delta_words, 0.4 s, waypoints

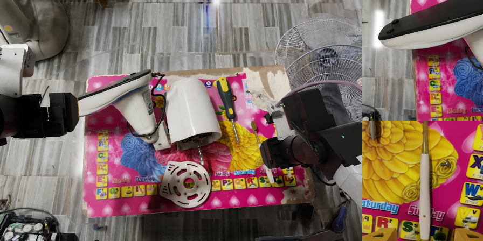R 225 634 145, -5 98 19, 97 0 23, 35. L -242 431 170, 0 89 46, 100 -1 2, 94. Camera 739, 0 94 33, 100 0 0

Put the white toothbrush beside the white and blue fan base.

R left 1 down 88 away 1 tipaway 0 close 1
